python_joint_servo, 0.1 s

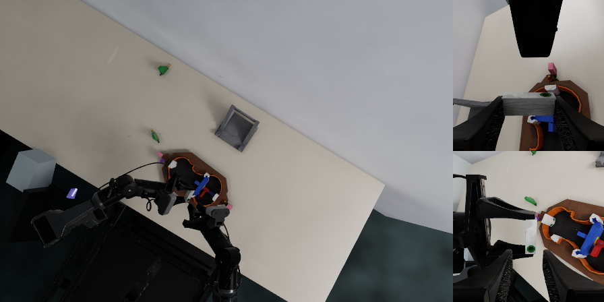R joints 26 73 -61 48 49 -8, 243 -41 290, 27 77 -59, 33 -64 -69, 32. L joints -30 81 -59 -53 41 103, 263 13 255, 27 -76 -60, -91 1 -42, 53. Camera 399 -84 1314, 7 5 -100, 50 -86 -1
right.servo_j([0.457, 1.277, -1.064, 0.831, 0.860, -0.136])
right.gripper.move(0.032)
left.servo_j([-0.528, 1.409, -1.025, -0.927, 0.724, 1.799])
left.gripper.move(0.053)

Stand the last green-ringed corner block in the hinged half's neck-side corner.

right.gripper.move(0.033)
left.servo_j([-0.534, 1.398, -1.028, -0.932, 0.719, 1.797])
left.gripper.move(0.011)
